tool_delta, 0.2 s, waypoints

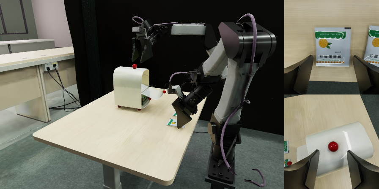R -24 162 974, -56 39 -73, -79 2 62, 55. L 173 399 747, -58 78 24, 42 3 91, 80. Camera 419, 0 34 94, 100 0 0

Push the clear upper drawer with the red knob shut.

R500500500499500499500 L498502500500500500499
